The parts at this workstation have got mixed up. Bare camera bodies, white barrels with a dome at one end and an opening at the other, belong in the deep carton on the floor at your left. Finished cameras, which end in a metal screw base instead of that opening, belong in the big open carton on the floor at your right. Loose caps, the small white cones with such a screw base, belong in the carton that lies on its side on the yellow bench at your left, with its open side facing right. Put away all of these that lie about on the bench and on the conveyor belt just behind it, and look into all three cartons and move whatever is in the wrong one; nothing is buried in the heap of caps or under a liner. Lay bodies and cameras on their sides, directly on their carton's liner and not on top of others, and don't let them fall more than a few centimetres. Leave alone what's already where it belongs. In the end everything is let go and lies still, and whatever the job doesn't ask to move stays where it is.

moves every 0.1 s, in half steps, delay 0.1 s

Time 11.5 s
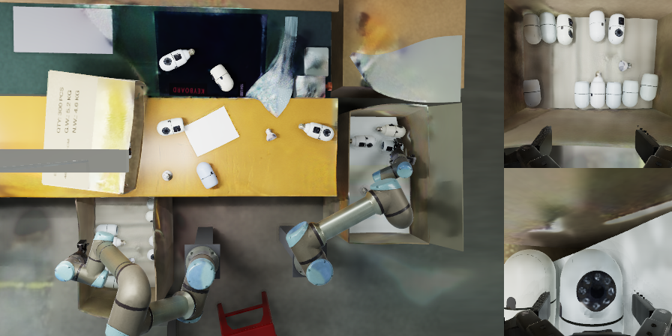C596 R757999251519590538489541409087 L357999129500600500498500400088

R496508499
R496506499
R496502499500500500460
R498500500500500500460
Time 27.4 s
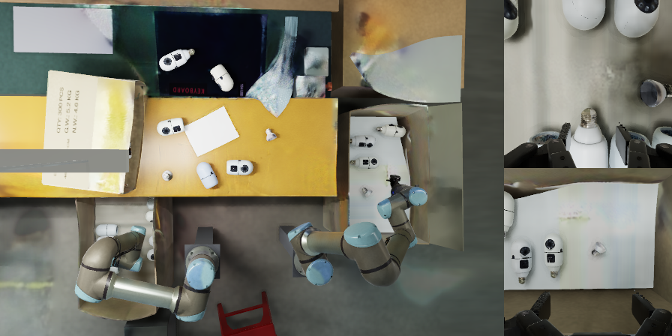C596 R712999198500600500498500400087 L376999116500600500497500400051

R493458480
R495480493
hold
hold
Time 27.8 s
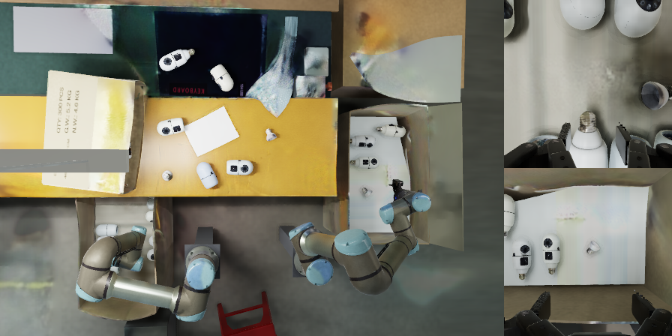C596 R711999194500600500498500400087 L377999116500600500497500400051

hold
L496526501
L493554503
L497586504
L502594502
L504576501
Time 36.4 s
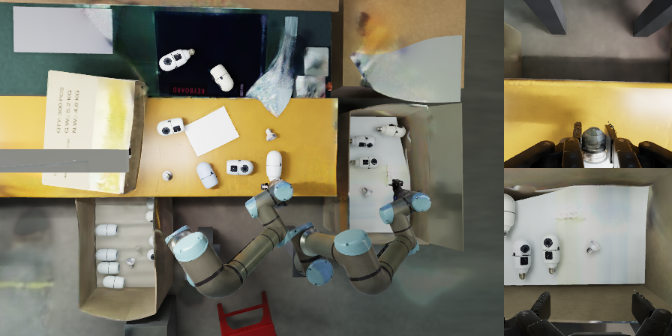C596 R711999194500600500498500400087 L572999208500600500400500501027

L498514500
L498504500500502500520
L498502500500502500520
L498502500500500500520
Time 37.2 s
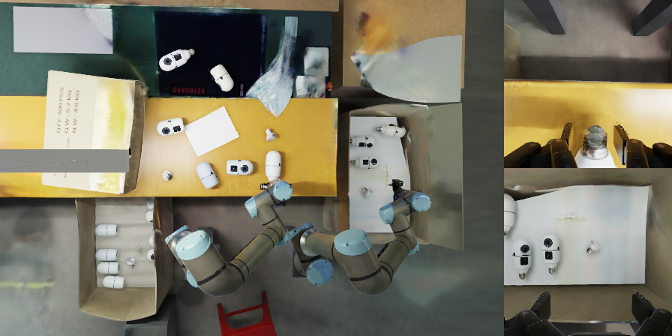C596 R711999194500600500498500400087 L572999208500600500400500502047

hold
L500474500
L500450500
L489404504501498504505
L476378508504498511505
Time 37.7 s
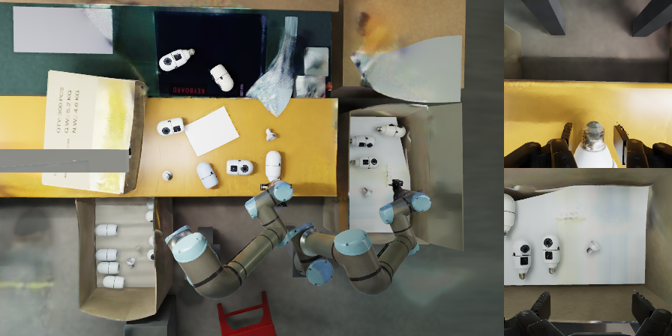C596 R711999194500600500498500400087 L572999207500600500400500502047

L434378518511498526524
L400400526516498537520
L366440534517496540529
L357462539514496533517
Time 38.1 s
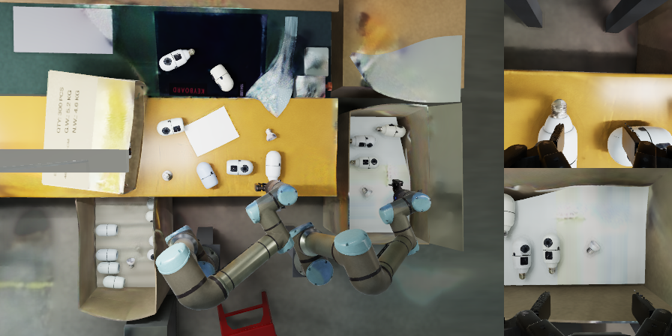C596 R711999194500600500498500400087 L559996211482598506402482500068

L348488539511498526514
L348496539508498522506
L346506539507498520506
L346510539507498518500
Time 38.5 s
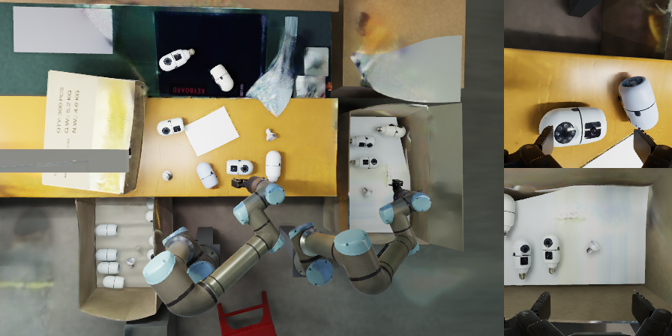C596 R711999194500600500498500400087 L532993218466593513406466497085

L348514539505500515500
L348516539506500513500
L348518539504498511500
L349520537506498511500
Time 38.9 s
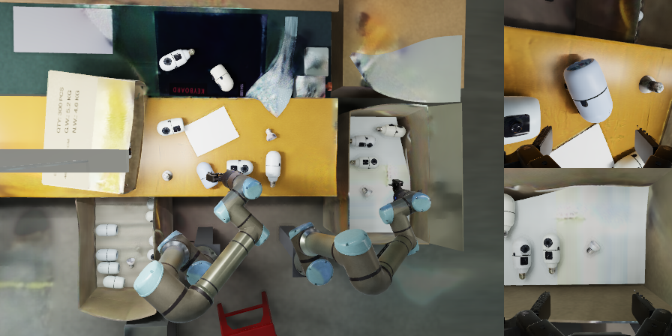C596 R711999194500600500498500400087 L504995225458589516409458495087

L349520537504498511500
L349520537504500511500
L348518539502500511500
L349518537504500509500
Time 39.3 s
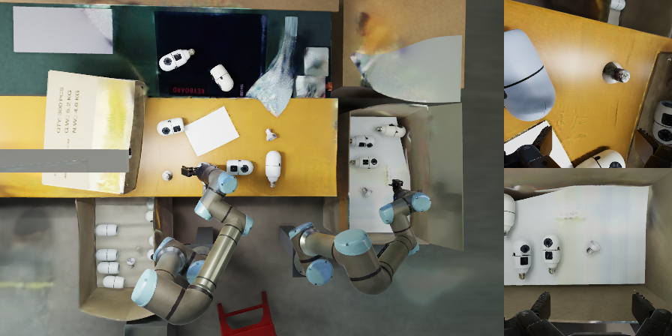C596 R711999194500600500498500400087 L477998232452586519412452493087

L349518537502498509500
L349518537503498507500
L348516539501498506500
L348512541503500507500
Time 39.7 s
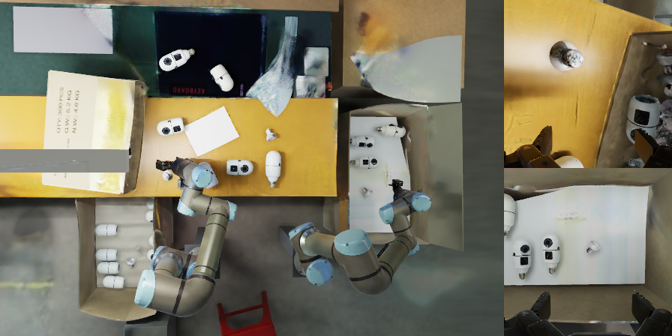C596 R711999194500600500498500400087 L450999239447583520415448491087

L350510540
L352508540
L382506531
L412506525500500502500
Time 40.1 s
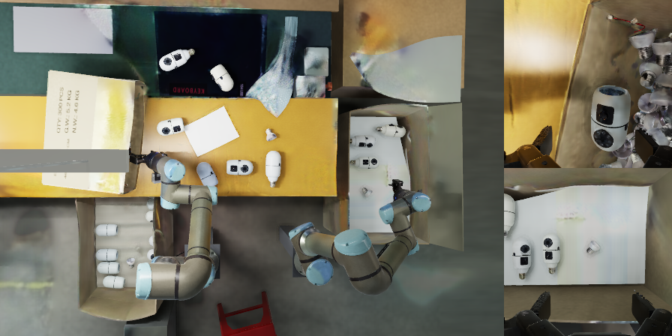C596 R711999194500600500498500400087 L423999246445581521416446491087

L457504511
L480502507
hold
hold
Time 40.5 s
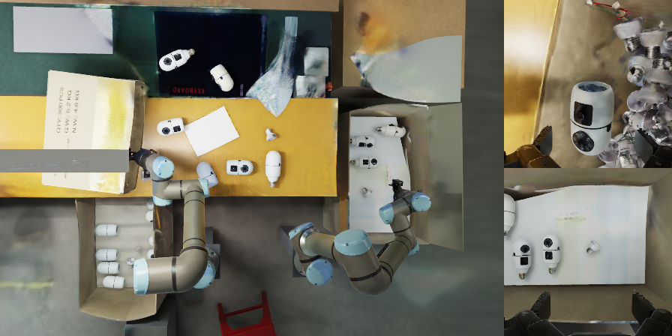C596 R711999194500600500498500400087 L415999248445581521417445491087

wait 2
L482520507
L465540512500498500500
L450564519
L448572519
L459560515
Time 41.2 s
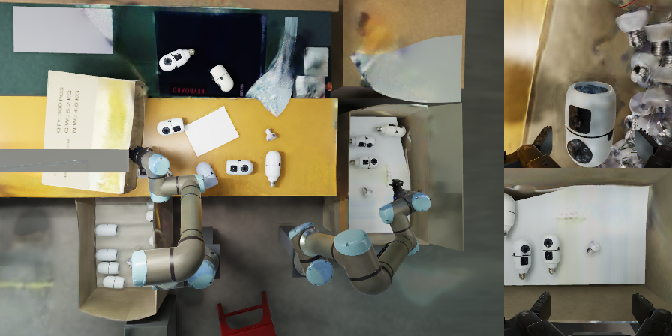C596 R711999194500600500498500400087 L409999251444581520417445490087

L472542511
L487518506
L491512504
L498502500
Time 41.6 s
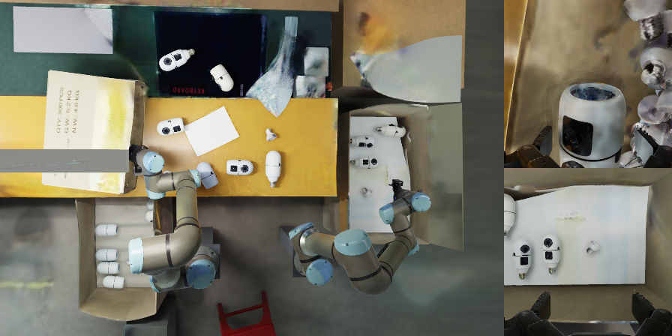C596 R711999194500600500498500400087 L404999253445581520417445490087

hold
L502498500500500500460
L502498500500500500460
L502498500500500500460
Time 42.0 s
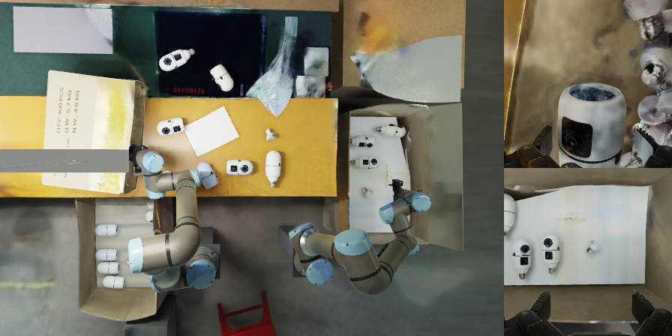C596 R711999194500600500498500400087 L404999253445581520417445490079

L502498500502500500460
L502498500502500500460
L502498500500500500460
L500498500500500500460
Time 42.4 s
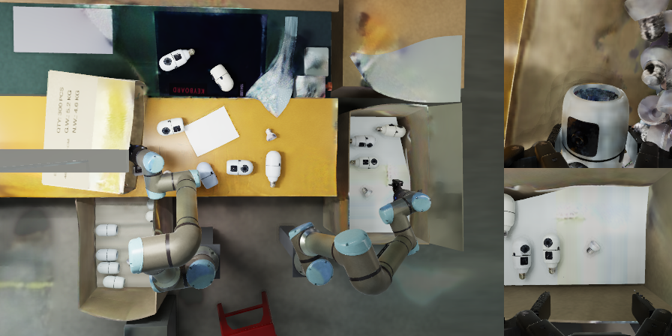C596 R711999194500600500498500400087 L404999253444581521417445490068

hold
hold
hold
hold
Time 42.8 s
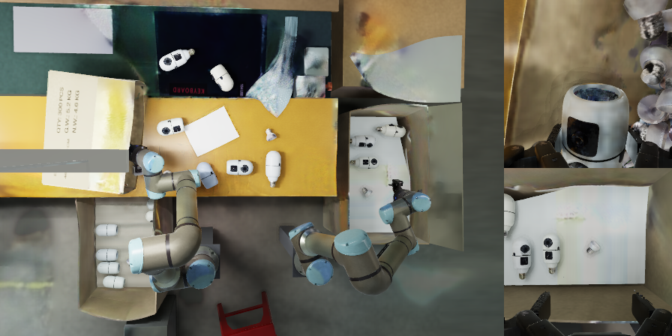C596 R711999194500600500498500400087 L404999253444580521417445490068

L514482492
L529460487
L554448459497500493490
L567450433496500489490
L583460399495500483490
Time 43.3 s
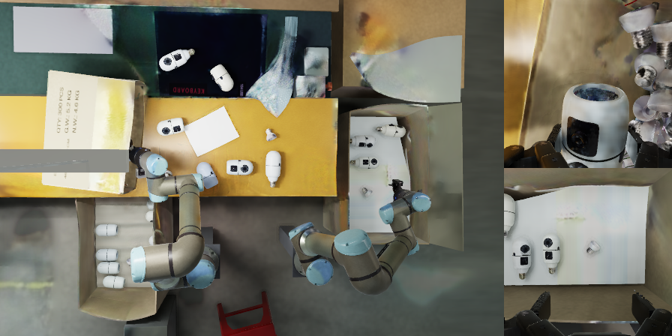C596 R711999194500600500498500400087 L410999248446582520416447490068

L590464384495500483490
L592472373492500478490
L589472370492500478490
L576484363489500470490
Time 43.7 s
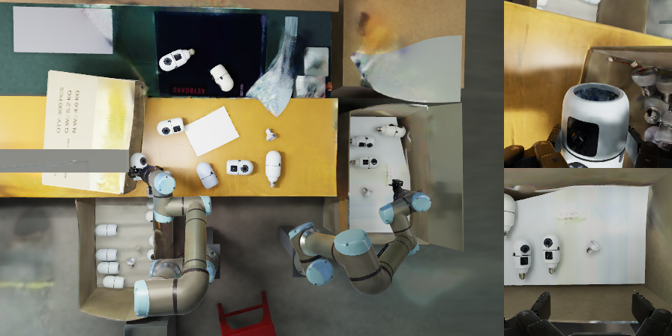C596 R711999194500600500498500400087 L426999227456588516410457492068

L567492358488500465490
L535516352482500452490
L511530350479502447490
L467554360480508452490
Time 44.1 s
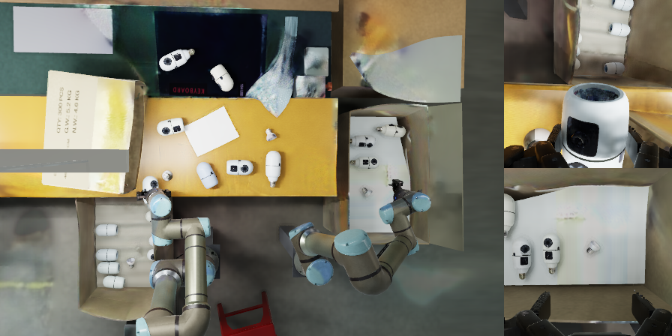C596 R711999194500600500498500400087 L436999201479597508402479495068

L444564374486514465490
L414582401493526480490
L403590419500536490490
L403610450507552497490
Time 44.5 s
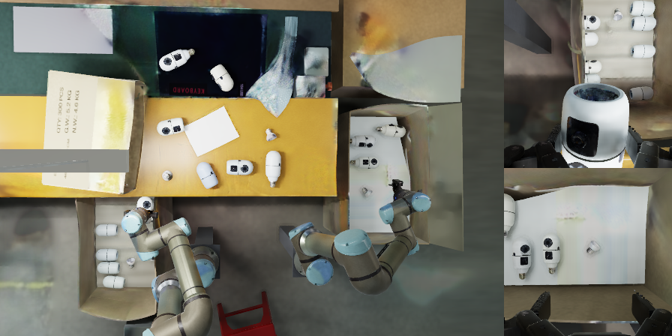C596 R711999194500600500498500400087 L425999180500600501400500507068

L413624466511560498490
L425638488514570499490
L430644495518574499490
L436646507522578502490
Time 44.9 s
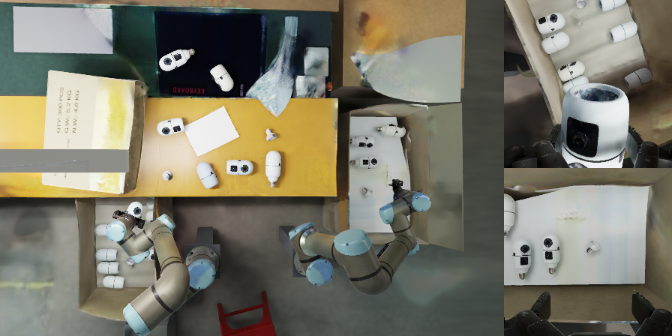C596 R711999194500600500498500400087 L410999174502600508411499545068

L439648509524578502490
L446648517526576505490
L451650522528572505490
L461652525530566503490
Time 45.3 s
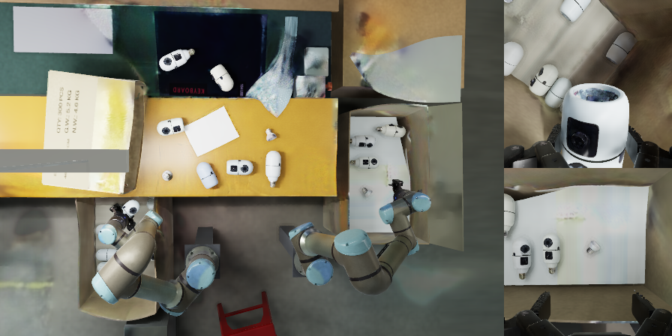C596 R711999194500600500498500400087 L399999177507598521442487581068

L464654528530562501490
L472654533535556500490
L477652538536554501490
L484650542539546499490
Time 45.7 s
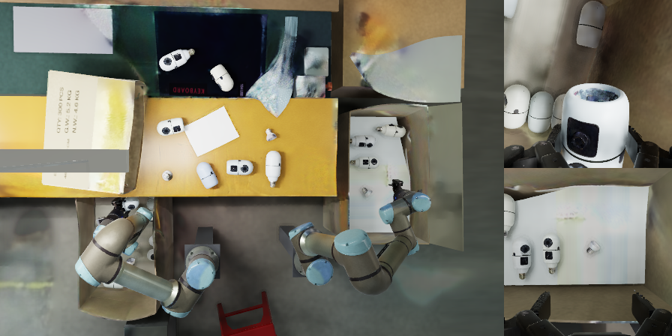C596 R711999194500600500498500400087 L393999182517592535477469592068

L490650545539542497490
L495620536531530496490
L499590528525522496490
L502544513513510498490
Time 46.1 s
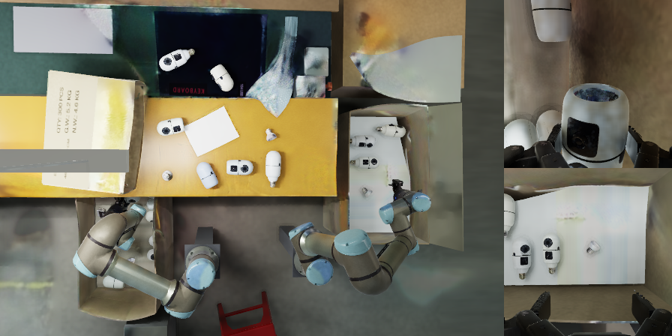C596 R711999194500600500498500400087 L391999190529582550498449586068

L501522506506504499490
hold
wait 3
L502524498
L500546498
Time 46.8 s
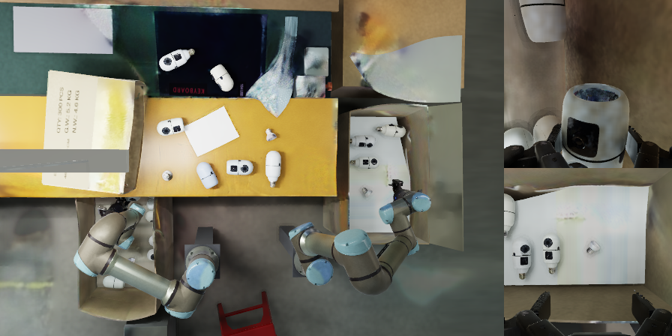C596 R711999194500600500498500400087 L391999191531580552500445584068

L500588500
L498612500
L500622500
L502610500
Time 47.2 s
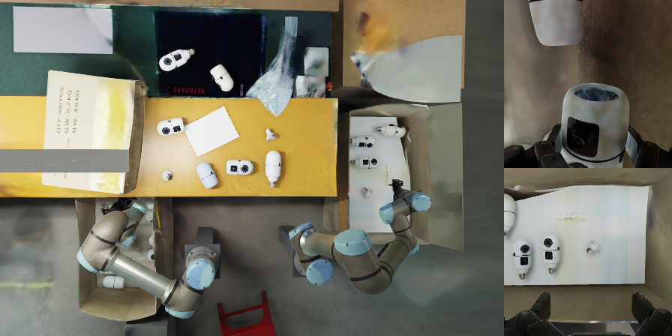C596 R711999194500600500498500400087 L391999191531580552500445584068

L502596500
L502588500
L500564500
L502542500
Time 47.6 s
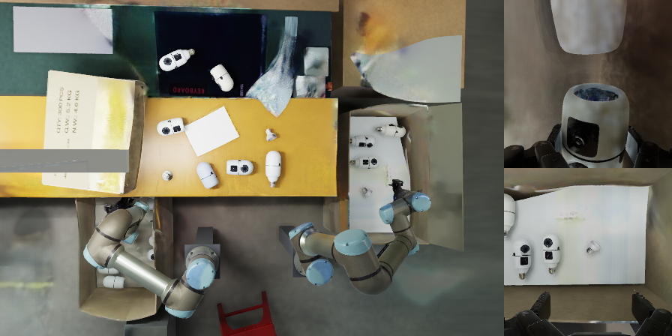C596 R711999194500600500498500400087 L391999191530580552500445584068

L502518500
L502510500
L500504500500500500514
L500502502500500500511
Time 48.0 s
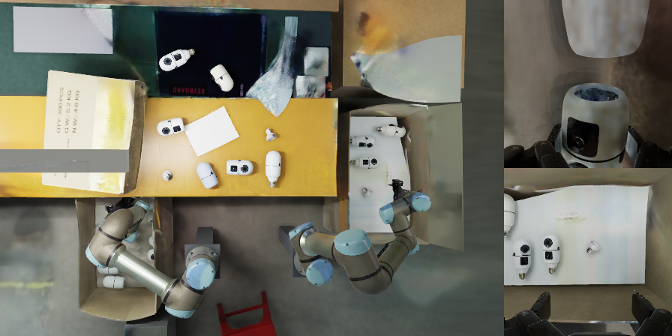C596 R711999194500600500498500400087 L391999190531580552500445584068

L500500500500500500511
L500500500500500500508
hold
hold
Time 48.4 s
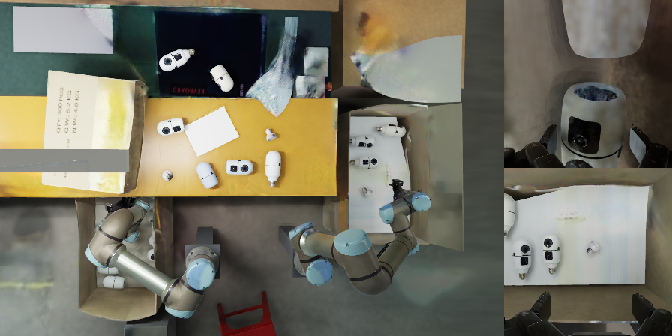C596 R711999194500600500498500400087 L391999191530580552500445584079

hold
L494480489
L486460475
L472430442492490497500
L462414418485480493500
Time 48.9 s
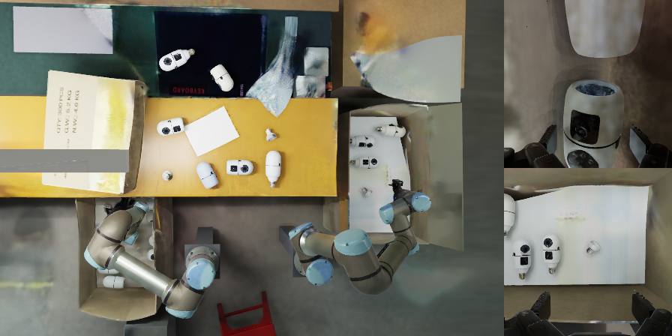C596 R711999194500600500498500400087 L390999187531580552499446584079

L464422386472462487500
L472442373464450483500
L487470357457436482500
L495482351455430482500
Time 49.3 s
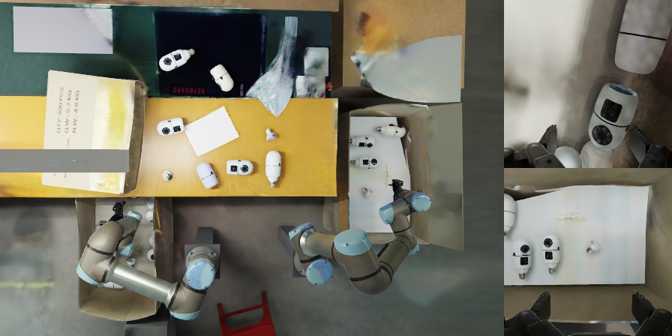C596 R711999194500600500498500400087 L385999167526586544474462589079

L502496346456424486500
L504500346457424488500
L506504347461422493500
L503504348462422495500
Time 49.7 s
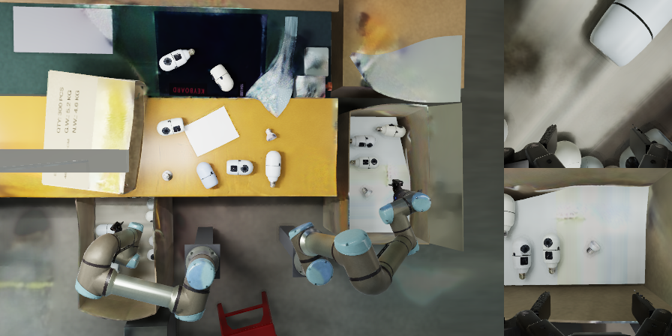C596 R711999194500600500498500400087 L385999140517594529433490573079

L502506346464420499500
L502508346465420502500
L499510347469420504500
L501512350470420507500
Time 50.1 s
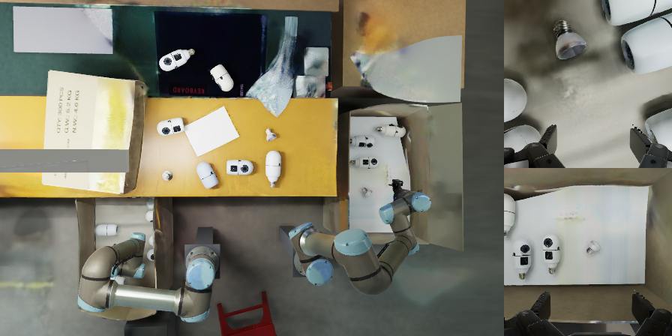C596 R711999194500600500498500400087 L385999112507599513405503532079

L498510380479436506500
L498506408482452507500
L498504457493478505500
L499502482496490501500
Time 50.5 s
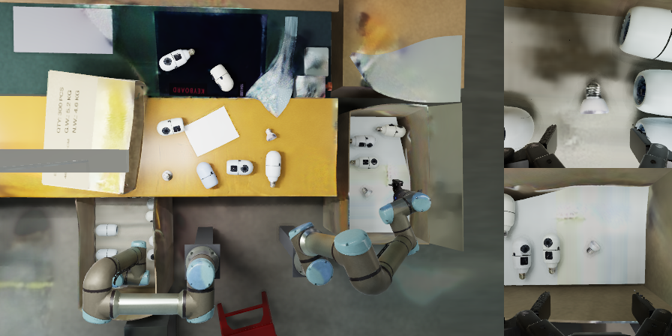C596 R711999194500600500498500400087 L385999092500600501400501495079

hold
hold
L496498499
L496498499
